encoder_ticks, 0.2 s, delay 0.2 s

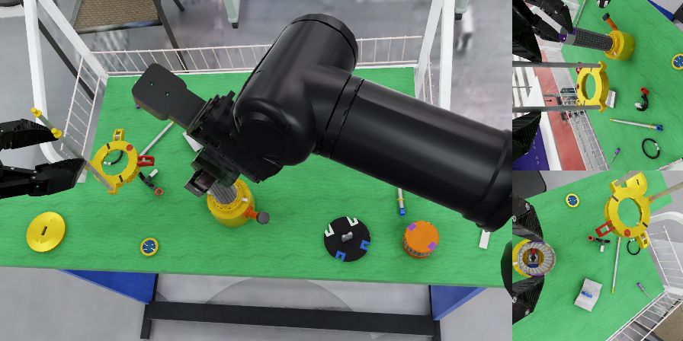R joints -79 -37 78 -108 -100 67 -19, 443 15 209, 23 43 -87, 89 -45 1, 43. L joints -68 83 -57 -135 -70 -54 -20, 423 179 308, 56 -44 -70, 62 78 0, 61. Camera 160 -200 874, 38 19 -91, 10 -98 -16
1145,1629,2930,825,911,2808,1836,43,1269,2990,1395,509,1253,1438,1815,61

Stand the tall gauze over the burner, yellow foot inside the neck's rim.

1145,1628,2929,822,911,2807,1835,57,1269,2990,1395,509,1253,1438,1815,21
